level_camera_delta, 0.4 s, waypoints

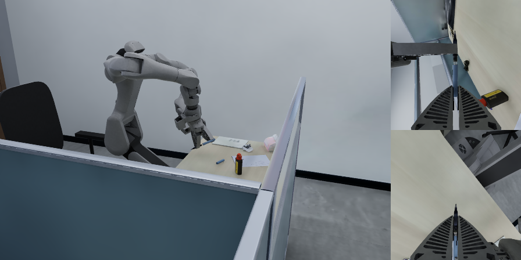R 8 695 1666, 10 96 27, -44 -20 87, 8. L 86 680 1715, 45 20 -87, 14 95 29, 9. Camera 869, 0 34 94, 100 0 0

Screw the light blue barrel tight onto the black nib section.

R499500500500500500492 L485504493500500501491
